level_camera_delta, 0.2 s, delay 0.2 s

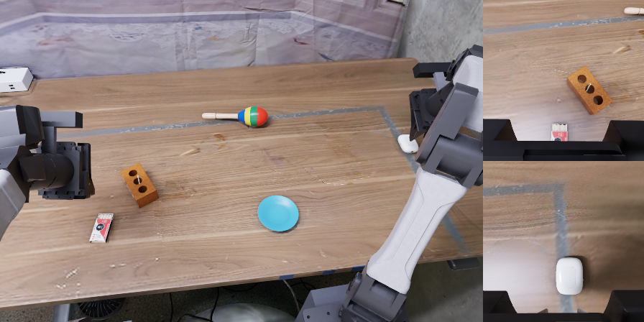R 460 623 583, -4 92 40, 100 2 7, 35. L -311 557 369, 2 78 62, 100 -1 -1, 32. Camera 699, 1 78 63, 100 -1 0

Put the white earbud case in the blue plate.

R507523516501501499538 L500500500
